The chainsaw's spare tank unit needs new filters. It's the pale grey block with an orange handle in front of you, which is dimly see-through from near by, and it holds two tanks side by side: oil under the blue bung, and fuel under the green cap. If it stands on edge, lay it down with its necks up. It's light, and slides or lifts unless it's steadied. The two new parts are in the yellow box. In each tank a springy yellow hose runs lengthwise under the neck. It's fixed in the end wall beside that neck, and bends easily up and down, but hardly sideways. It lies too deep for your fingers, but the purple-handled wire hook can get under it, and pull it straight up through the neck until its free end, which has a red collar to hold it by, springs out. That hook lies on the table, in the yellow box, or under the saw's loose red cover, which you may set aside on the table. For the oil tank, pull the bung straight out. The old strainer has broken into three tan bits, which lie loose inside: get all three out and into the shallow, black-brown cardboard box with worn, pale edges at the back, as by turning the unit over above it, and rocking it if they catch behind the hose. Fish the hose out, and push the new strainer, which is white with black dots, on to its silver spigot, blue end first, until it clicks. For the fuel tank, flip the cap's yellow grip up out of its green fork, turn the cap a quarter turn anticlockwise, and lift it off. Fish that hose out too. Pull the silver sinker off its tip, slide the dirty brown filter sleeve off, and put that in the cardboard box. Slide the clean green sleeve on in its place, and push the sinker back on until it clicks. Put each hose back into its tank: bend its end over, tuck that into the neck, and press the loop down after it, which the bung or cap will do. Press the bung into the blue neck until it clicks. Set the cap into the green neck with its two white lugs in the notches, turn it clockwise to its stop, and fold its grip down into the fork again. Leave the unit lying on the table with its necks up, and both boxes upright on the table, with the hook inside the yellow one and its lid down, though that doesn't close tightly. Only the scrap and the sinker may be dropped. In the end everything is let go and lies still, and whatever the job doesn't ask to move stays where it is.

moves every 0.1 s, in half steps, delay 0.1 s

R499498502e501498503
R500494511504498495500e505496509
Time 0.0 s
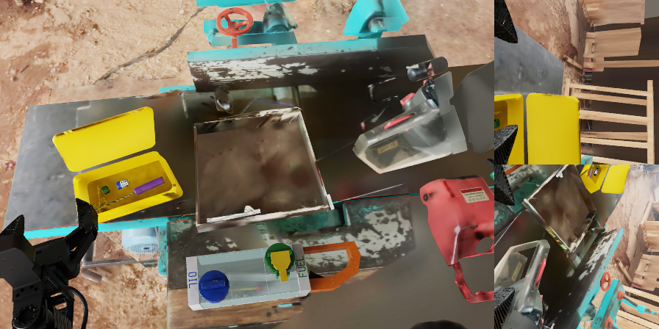C561 R591625330438560551563498578095e626635239 L407661321468528590594500533095e463654187

R497488523510494487500e512490518
R495480535514492482500e521482528
R493470545518490477500e526474538
R488460553523486470500e530468549
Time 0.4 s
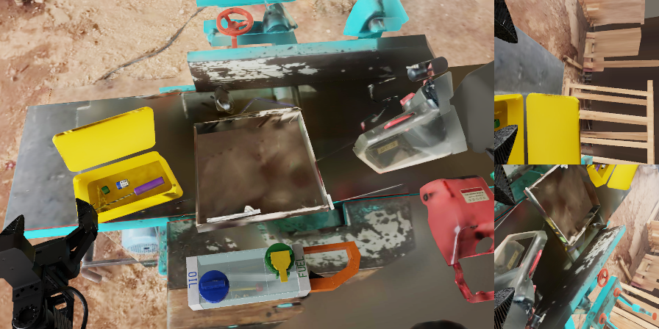C561 R591622334442561553560489579095e628634242 L407661321468528590594500533095e463654187

R479450563527484465500e534460556
R469440567532482463500e536450562
R459430572535478460500e534442565
R444420570538474457500e532432571
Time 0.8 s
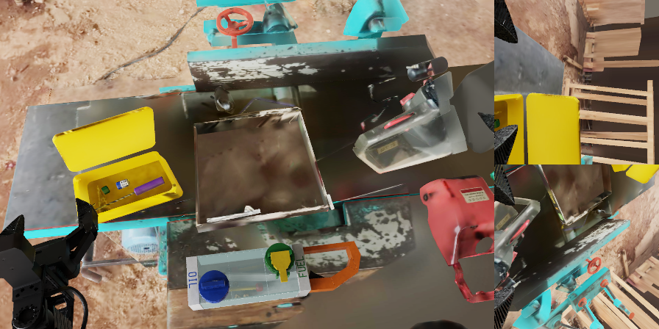C561 R586611348452563561543456579095e636624254 L407661321468528590594500533095e463654187

R427410570544472455500e529422574
R407406562548468455500e524414576
R388406550549464453500e517404576
R371410537549462453500e509394575
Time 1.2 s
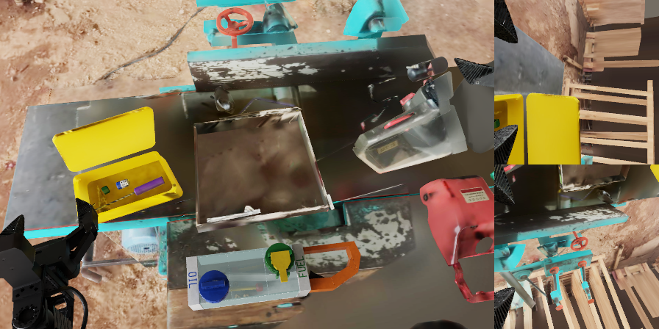C561 R570592362457555572508423564095e641608268 L407661321468528590594500533095e463654187

R353414519551458453500e502384572
R339430499551452453500e491380565
R328450479549448453500e481374559
R327476459544446453500e470368555
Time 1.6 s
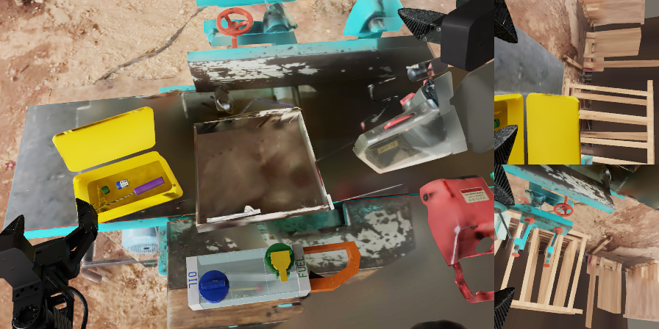C561 R539575364448542575466410527095e640586282 L407661321468528590594500533095e463654187

R329504439541444452500e457366548
R337536423536442452500e446366539
R359556412533442451500e438366525
R380576405528442451500e427370516
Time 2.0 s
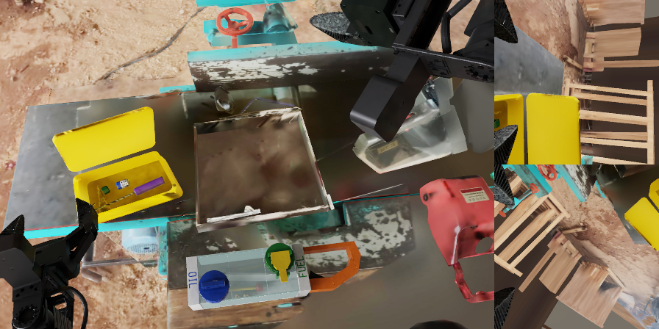C561 R505577350433541561437425481095e632560290 L407661321468528590594500533095e463654187

R406604400520442450500e418376506
R440624401514446449500e412384495
R474632408510450448500e406392487
R505636416505454448500e403402479
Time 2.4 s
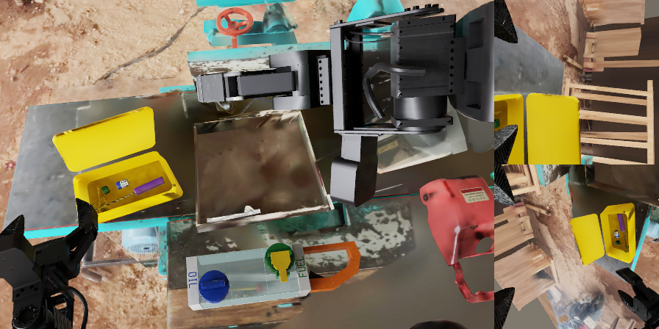C561 R487599328428559537432452444095e616536291 L407661321468528590594500533095e463654187

R532630429501460449500e400412471
R558624439497466447500e400424465
R577610451497472449500e401434461
R591594461496478451500e404444455
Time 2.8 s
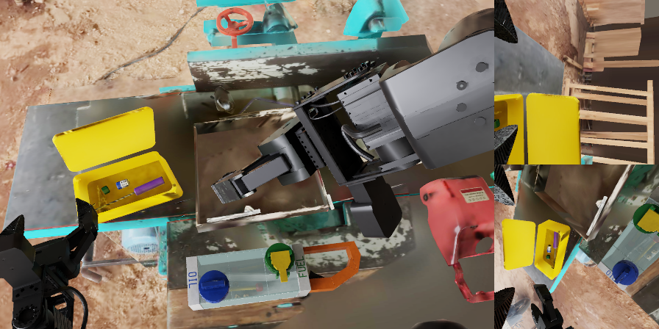C561 R495625312446582517439474425095e596520286 L407661321468528590594500533095e463654187

R600576471492484454500e409454453
R603558479492488456500e413464453
R602542487495492459500e419472455
R594528490495496464500e427480456
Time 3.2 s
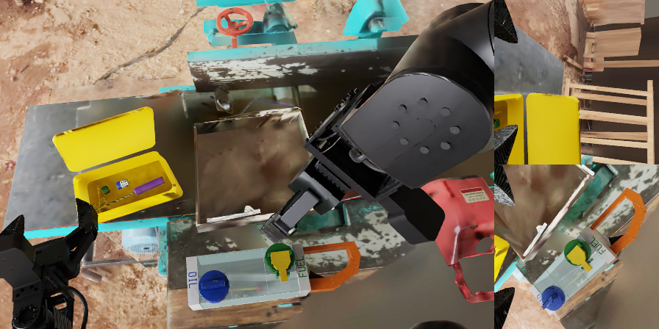C561 R515640304473596505442488419095e579511277 L407661321468528590594500533095e463654187

R587518493495498468500e435486459
R576510498496500473500e443492465
R565504500496502477500e452494470
R549500500498502482500e463496474
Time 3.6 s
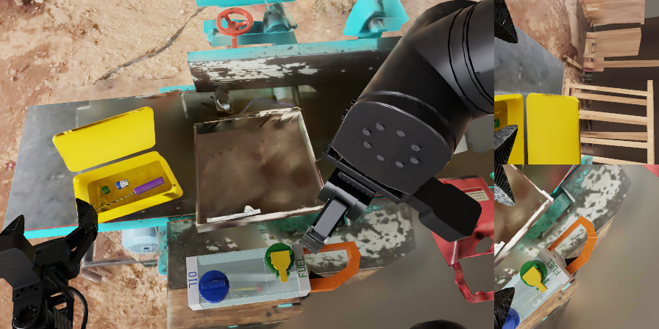C561 R531644301494600500442496419095e567508270 L407661321468528590594500533095e463654187

R536498501501502487500e475498482
R521496502500502494500e485498488
R510498502e493500495
R503498503
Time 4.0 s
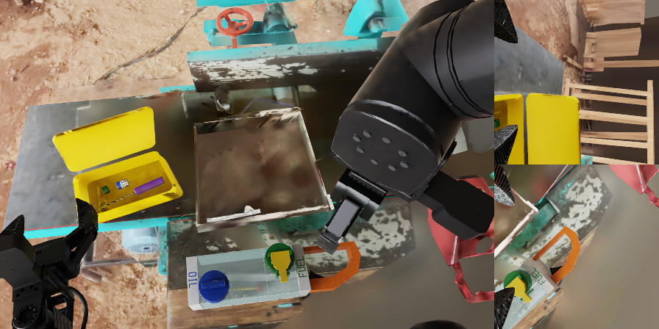C561 R537644301501600499440500420095e562508267 L407661321468528590594500533095e463654187

hold
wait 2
Re522502520
Re545506537
R495502496e558510549
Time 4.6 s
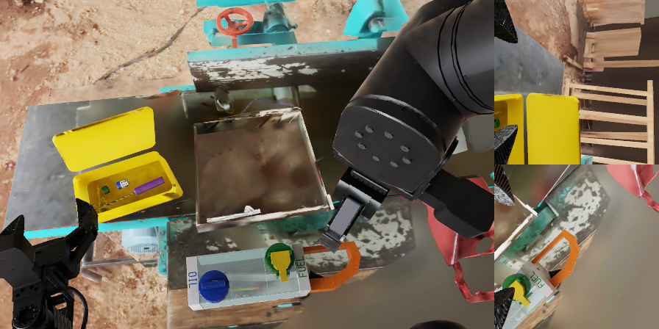C561 R538643302502600500440501420095e564508268 L407661321468528590594500533095e463654187

R493502495e558516549
R493500495e556520548
R493500495e556524548
R493502495e554528547
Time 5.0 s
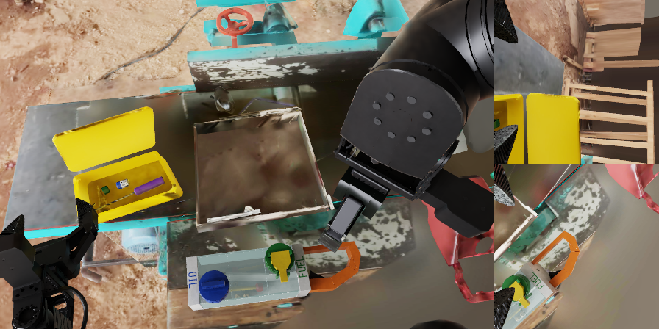C561 R539643302503600500440502420095e576511277 L407661321468528590594500533095e463654187

R491502494e553532547
R491500494e553536547
R493500495e551540546
R493502495e550542543
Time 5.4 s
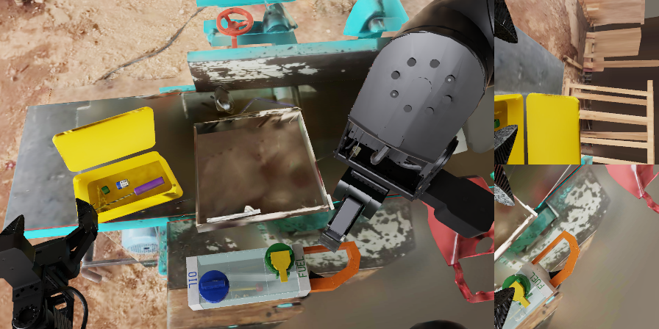C561 R539643302503600500441502420095e586517286 L407661321468528590594500533095e463654187

R493502495e546546542
R493502495e544548541
R493502495e543552538
R494502493e541556538
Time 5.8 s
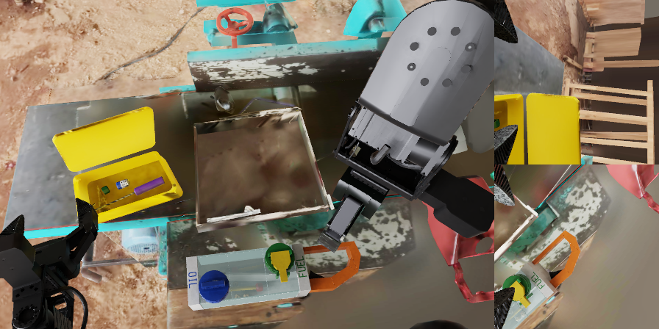C561 R538643302502600500441502420095e596526294 L407661321468528590594500533095e463654187

R496500494e538558534
R496502494e536560534
R495502496
R496502494
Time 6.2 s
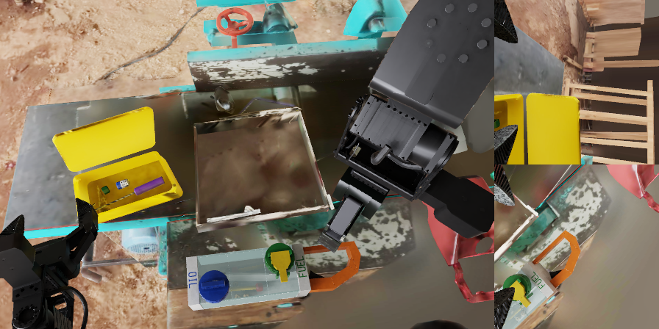C561 R538643302502600500441501420095e603536300 L407661321468528590594500533095e463654187

hold
hold
hold
L500500500500500500460
L500500500500500500460
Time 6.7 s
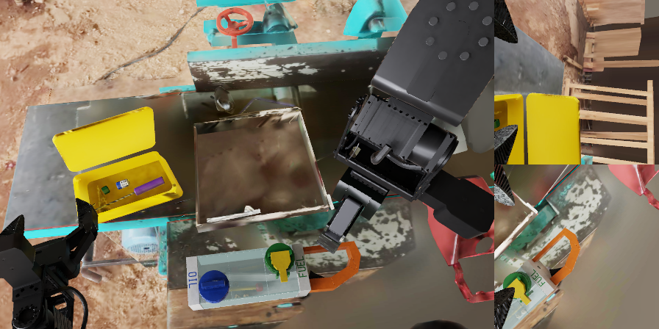C561 R538643301501600499440500420095e603537300 L407661321468528590594500533093e463654187

L500500500500500500460
L500500500500500500460
L500500500500500500465
L500500500500500500475
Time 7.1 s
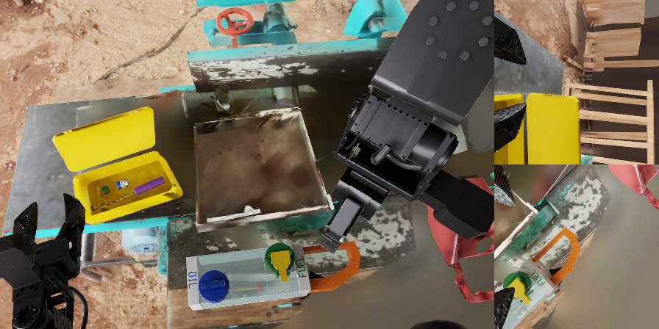C561 R538643301501600499440500420095e603537301 L407661321468528590594500533046e463654187

L500500500500500500486
L500500500500500500494
hold
hold
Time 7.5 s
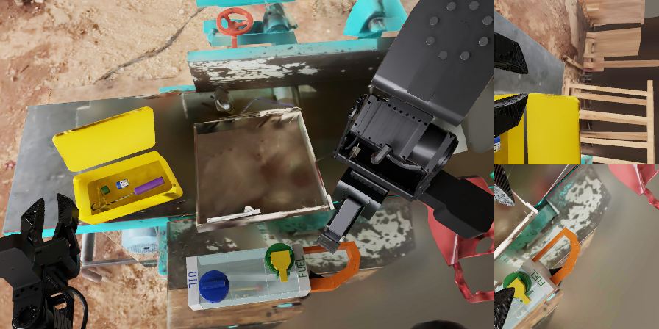C561 R538643301501600499440500420095e600538302 L407661321468528590594500533027e463654188

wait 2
R400572465499450497500 L509500504489500496500
R298642429498400495500 L518500509478500491500
R339628417494408489500 L532482523470500488500
R418578435493440491500 L539480526460498486500e449472618
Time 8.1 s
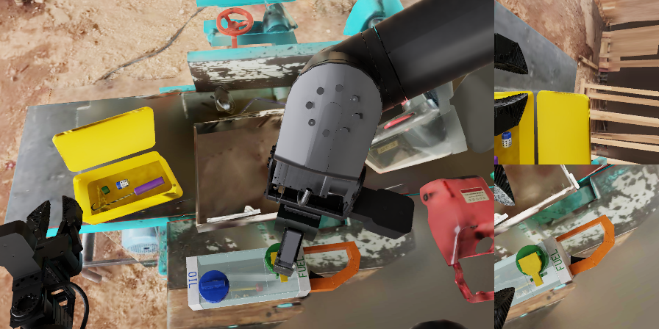C561 R518655299501600502469502405095e577540308 L408664321469538587594500534026e462654191

R456540474497460497500 L543482532458500486500e454458637
R464528482499466497500 L532494532458500486500
R475520486499476497500 L539522533457500483500
R481514488500484500500e479530505 L532548521447498481500e409408595
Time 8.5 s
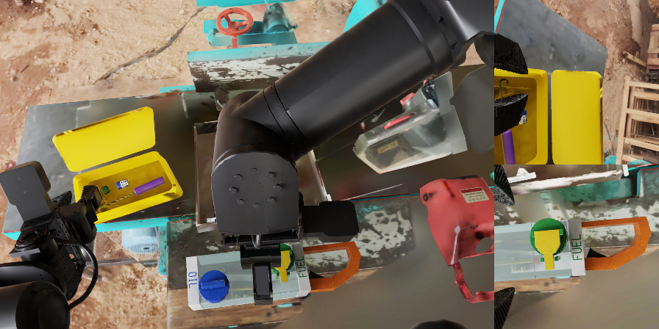C561 R505667290505600500506500400095e555550310 L418665326475567570594499535026e452646216

R489508496500490500500e493528508 L530550516449498482500e432410596
R492506493 L527544513451498483500e454414594
R496502499 L510522508469498492500e475442563
L499500508492500499500
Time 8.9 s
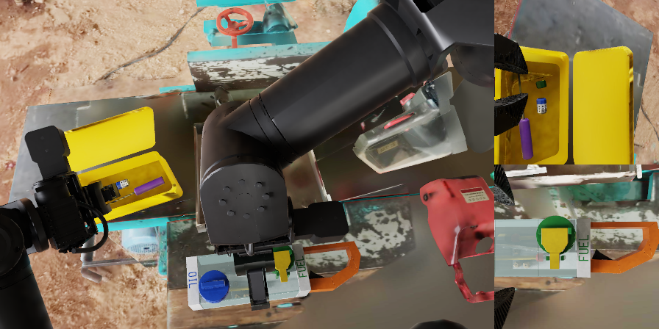C561 R503668289506600500512500401095e553554311 L424674328482586548593500536026e442634229

hold
hold
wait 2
R497514501 L500510506502494501500
R497526501 L498518510504486501500
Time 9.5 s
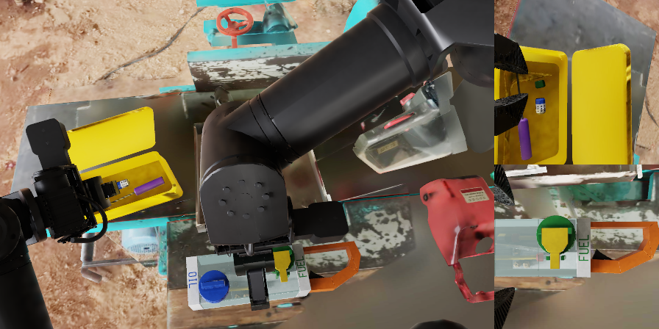C561 R503668289506600500512500401095e553554311 L424674329482586547593500536026e441632231

R501542496 L501534513505480504500
R505554498 L502542518507478505500e501520475
R506552496e497552514 L504540517506486502500e485508477
R506546496e499552513 L494538509500492504500
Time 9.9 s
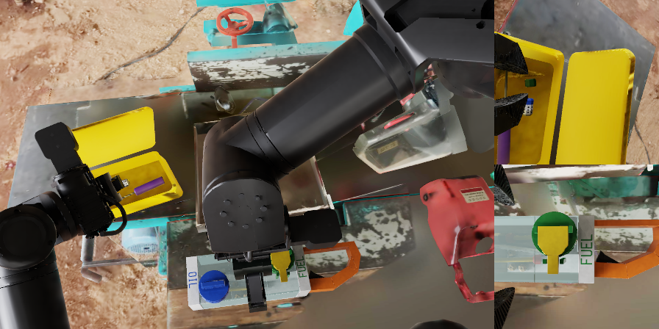C561 R502676289505600501513500401095e551559312 L423680334473583548587499550026e443635228

R502542494 L493530508
R501540496 L496526509
R503534499 L494518509e483488500
R503528497 L493510506e479488498
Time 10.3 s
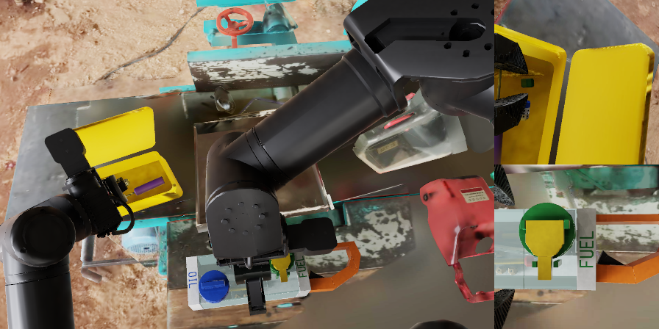C561 R502684289505600501512500401095e551567313 L422686335471583548585500552026e442635228

R503516499e505524504 L493506502
R503506499e507518505
hold
hold
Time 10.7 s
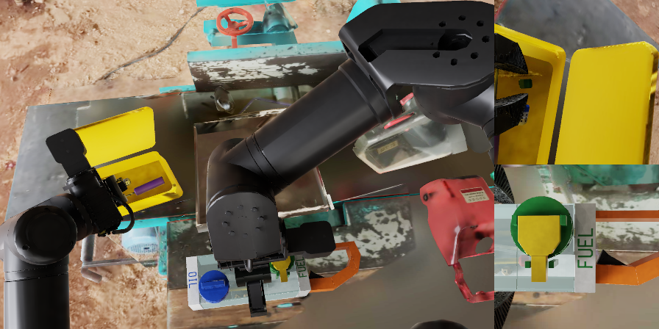C561 R503687289506600500512500401095e551571314 L422687336471583547585500552026e440633227

hold
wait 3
R500500500500498500460 L499500502
R500500500500498500460 L499502504
R501500498500500500460
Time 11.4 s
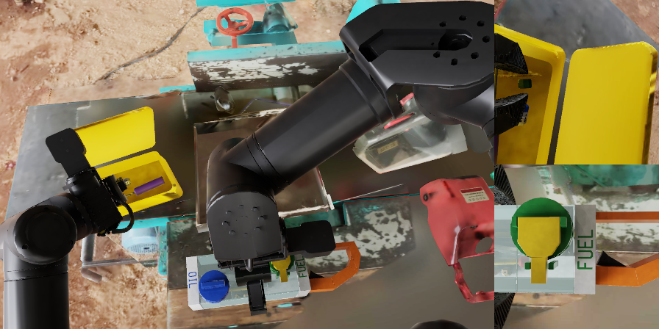C561 R503687289506600500513500401089e551571314 L421687336471583547585500552026e439633228

R500502500502500501460
R500502500502500501460
R500502500500500500460
hold
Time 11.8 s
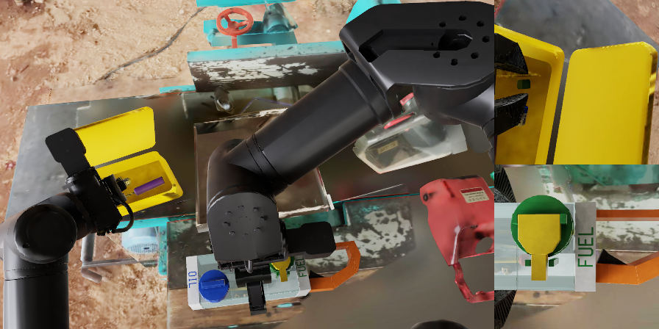C561 R503687289505600501513500401086e551571314 L421687336471583547585500552026e439633228

hold
R502490501 L500500500501500498474
R502480501 L498498499501502498474
R501436503500502500490 L498498499500500500482
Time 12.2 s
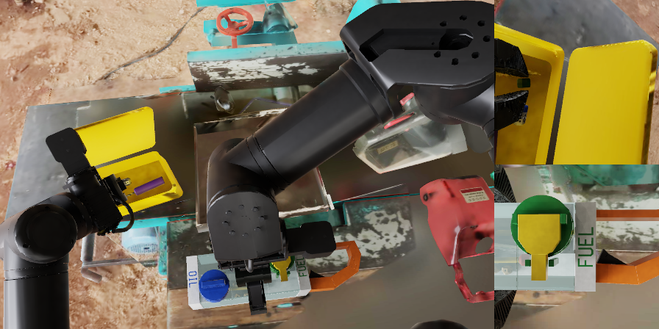C561 R503686289506600500513500401086e551570314 L422687337471583548586500552015e439633228

R497400503501506503490 L496498499500500500489
R493398517503528503490 L500500500500500500489e487494495
R500414528503548503490 L498500499500500500489e485492494
R506450533504558501490e549464502 L497500497
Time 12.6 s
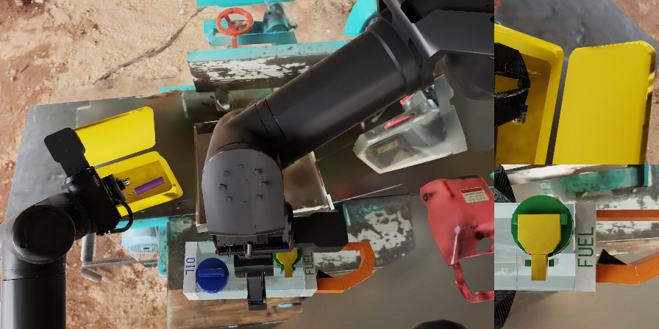C561 R504670289506600499498499400086e556560313 L421687337472583548586499552012e438632227

R506474533504560501490e548480504
R510492523500560500490
R511494522500560500490
R510496519500560500490
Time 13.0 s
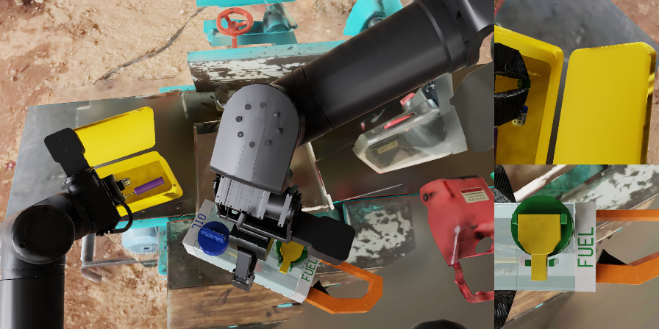C561 R505665294505600498455500410086e565555314 L421687336471583548586500551012e437632227

R509496516500558500490 Le489494496
R507496514500558500490 Le487492495
R507496509500558500490 L496500500
R504496506500558500490
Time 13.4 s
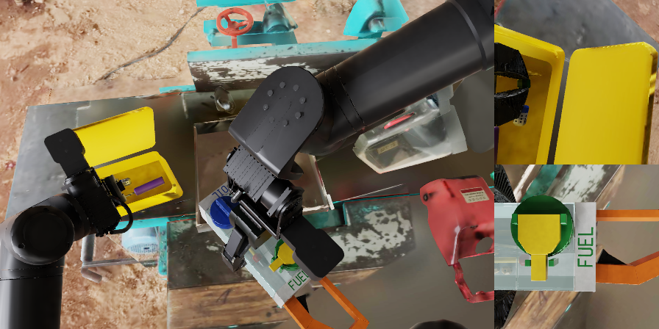C561 R506665297504600496425500434086e572555315 L421687336472583548586500551012e436631227

R503496503500558500490
R500496500500560500490
R500496496500558500490
R495494491501558503490 L501484498
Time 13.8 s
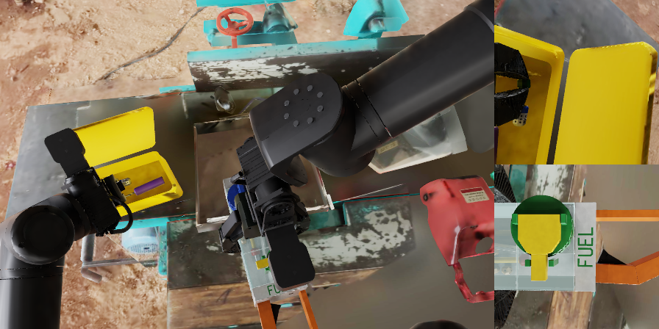C561 R507666298502600495402501479086e577555315 L421687336471583548586500551012e436631227

R491494490501558503490 L501468496
R491494486499556502490 L505442493
R490496483499556502490 L507428492503500499490e484488498
R487496480502556501490 L536426486508504480490e481496484
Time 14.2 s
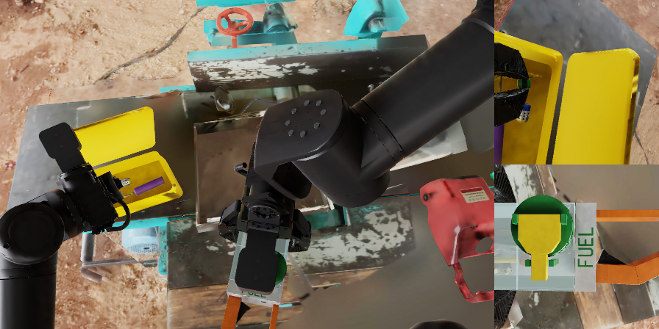C561 R506665297499600495403501524086e577556315 L422680334472584547586500551012e435631226

R485496477502554501490 L556432477512506464490
R482496474499554502490 L568452469514508454490
R481498473499556502490 L576470466514508448490
R476512473499556502490e454562508 L579478464513508445490
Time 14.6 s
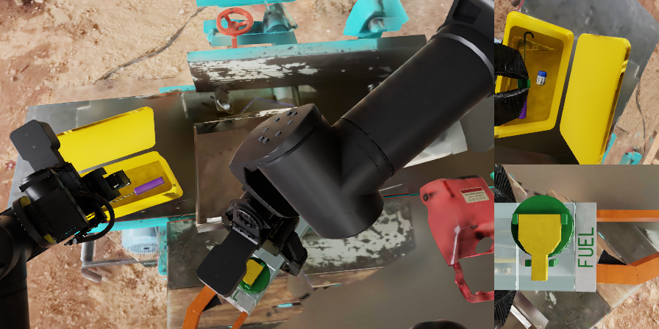C561 R505665294498600497422500563086e571563317 L436667330498583556584471545012e433632221

R476524469499556504490e452570502 L580478465513508445490
R483548478497538501490 L580476465513508445490
R487568484497524501490 L581478463513510445490e511528451
R496576488498512499490 L581478463513510445490e517530451
